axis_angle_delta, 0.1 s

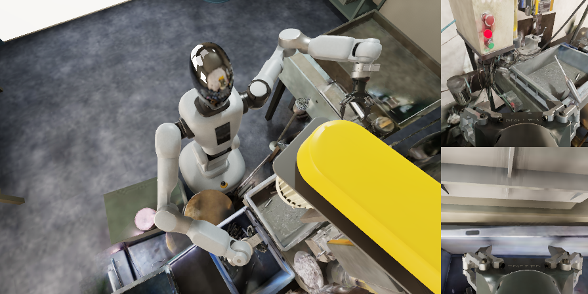R 568 -2 -97, 3 54 -84, 99 10 9, 101. L 295 582 293, 71 -39 -58, -49 -87 -2, 102. Camera 449 -196 1212, -32 16 -93, 45 89 0

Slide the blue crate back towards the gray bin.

right position: -0.4 0.5 0.0; rotation: 0.62 0.49 0.61 0.6; gripper: 9.7
